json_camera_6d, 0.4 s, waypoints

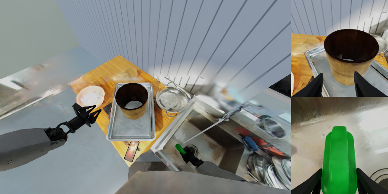R 358 527 988, -33 -3 94, 86 -42 29, 50. L -283 69 597, 53 -51 68, 83 47 -29, 45. Base. Camera 1201, 1 -55 -84
{"right": {"position": [0.358, 0.527, 0.988], "rotation": [-0.388, -0.906, -0.170, 0.859, -0.422, 0.289], "gripper": 0.050}, "left": {"position": [-0.283, 0.069, 0.597], "rotation": [0.168, -0.720, -0.673, 0.834, 0.468, -0.292], "gripper": 0.045}, "base": [0.000, 0.000, 0.000]}

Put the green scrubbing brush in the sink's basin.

{"right": {"position": [0.354, 0.536, 1.004], "rotation": [-0.382, -0.908, -0.171, 0.861, -0.417, 0.291], "gripper": 0.009}, "left": {"position": [-0.283, 0.069, 0.597], "rotation": [0.167, -0.719, -0.675, 0.835, 0.467, -0.291], "gripper": 0.046}, "base": [0.000, 0.000, 0.000]}
